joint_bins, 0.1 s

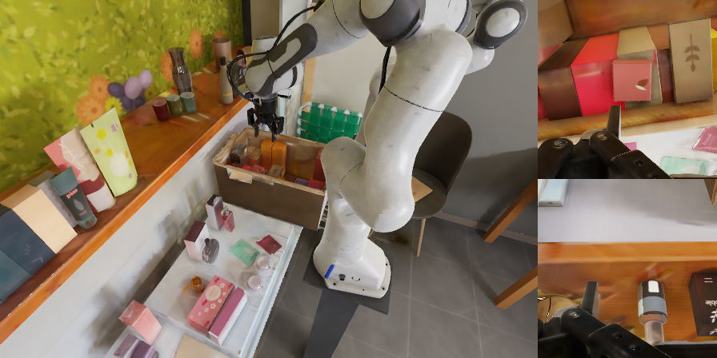R joints -5 -63 -6 -160 -3 127 -8, 353 -362 590, 51 -2 -86, 1 100 -1, 88. L joints 42 -17 -82 -138 -20 133 -108, 366 5 351, -1 4 -100, -99 15 1, 72. Camera 15 787 932, 29 -67 -68, -92 -39 0

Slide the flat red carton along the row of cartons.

128 128 128 128 128 128 128 255 155 127 102 127 122 135 133 208
